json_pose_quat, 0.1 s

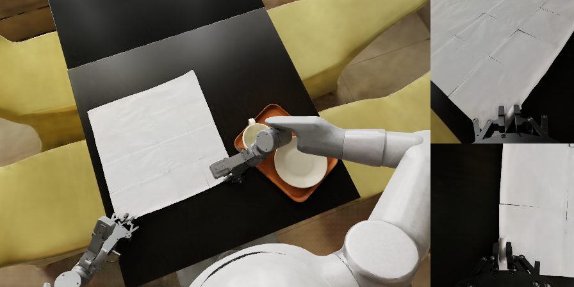R 302 -90 21, -7 51 -86, 99 13 0, 9. L 293 255 29, 52 -58 -63, -75 -66 -1, 14. Camera 157 15 1009, 26 -10 -96, -37 -93 0
{"right": {"position": [0.302, -0.090, 0.021], "rotation": [0.203, -0.635, -0.724, -0.175], "gripper": 0.009}, "left": {"position": [0.293, 0.255, 0.029], "rotation": [0.176, 0.820, -0.374, 0.395], "gripper": 0.014}}

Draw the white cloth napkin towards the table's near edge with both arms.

{"right": {"position": [0.276, -0.090, 0.021], "rotation": [0.206, -0.635, -0.724, -0.175], "gripper": 0.000}, "left": {"position": [0.267, 0.255, 0.028], "rotation": [0.177, 0.823, -0.372, 0.391], "gripper": 0.000}}
